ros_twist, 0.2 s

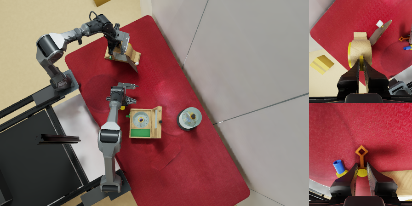R 227 60 14, -5 -6 -100, 82 -57 0, 23. L 357 321 171, 13 -10 -99, -64 -77 -1, 9. Camera 283 -223 1397, 8 14 -99, 88 -48 0

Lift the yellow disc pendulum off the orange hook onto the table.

right_twist: {linear: {x: -0.020, y: -0.014, z: 0.125}, angular: {x: 0.19, y: -0.05, z: -0.02}}
right_gripper: {position: 0.024}
left_twist: {linear: {x: 0.000, y: 0.000, z: 0.000}, angular: {x: 0.00, y: 0.00, z: 0.00}}
left_gripper: {position: 0.000}
